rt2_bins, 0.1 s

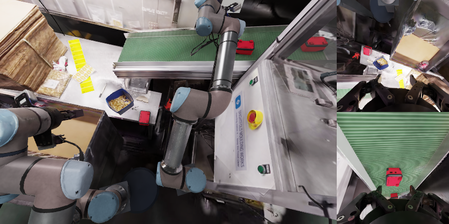R 690 -626 493, -23 -84 -49, 94 -33 12, 88. L 377 281 430, 50 -1 -87, 1 100 -1, 88. Camera 80 2 980, 38 -21 -90, -24 -96 12

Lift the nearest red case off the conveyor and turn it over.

0 128 127 127 128 128 127 0 128 126 129 123 133 133 0
